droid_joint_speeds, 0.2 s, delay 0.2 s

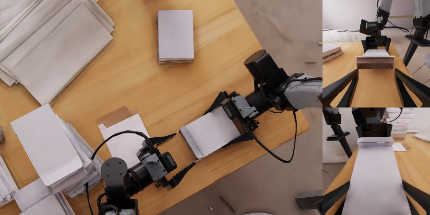R joints 8 121 49 4 -70 -66, 310 -104 19, -1 95 -32, 100 1 -1, 86. L joints -25 125 43 59 62 21, 309 4 50, 3 -98 -18, -100 -2 -2, 79. Camera 206 120 1264, 17 -11 -98, -52 -86 0

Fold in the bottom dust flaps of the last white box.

[0.00, 0.00, 0.00, 0.00, 0.00, 0.00, 0.14, 0.00, 0.00, 0.00, -0.02, -0.01, -0.01, 0.29]
